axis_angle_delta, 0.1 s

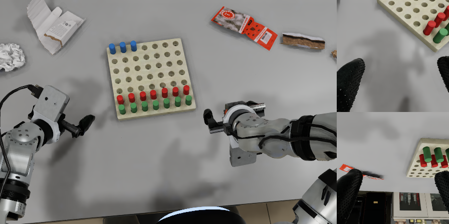R 301 -126 109, 54 5 -84, -8 100 1, 78. L 352 196 80, 62 -48 -63, -61 -79 1, 78. Camera 7 31 963, 34 -4 -94, -11 -99 0

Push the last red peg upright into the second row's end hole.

right position: 0.0 0.1 0.0; rotation: 0.31 -0.27 0.91 0.1; gripper: 7.8
left position: 0.1 0.2 0.1; rotation: -0.02 -0.96 0.28 0.3
